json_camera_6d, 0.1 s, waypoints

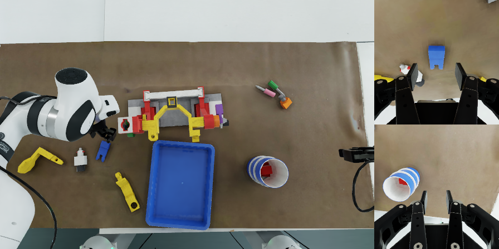R 439 75 545, -5 10 99, 99 -10 6, 36. L -332 52 782, -15 50 85, 94 33 -2, 60. Camera 858, 0 -12 -99
{"right": {"position": [0.439, 0.075, 0.545], "rotation": [-0.101, -0.991, 0.092, 0.994, -0.096, 0.056], "gripper": 0.036}, "left": {"position": [-0.332, 0.052, 0.782], "rotation": [0.293, -0.801, 0.523, 0.944, 0.330, -0.024], "gripper": 0.060}}

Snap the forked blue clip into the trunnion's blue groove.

{"right": {"position": [0.457, 0.091, 0.542], "rotation": [-0.106, -0.989, 0.104, 0.994, -0.105, 0.014], "gripper": 0.036}, "left": {"position": [-0.331, 0.054, 0.793], "rotation": [0.311, -0.796, 0.519, 0.940, 0.337, -0.046], "gripper": 0.060}}
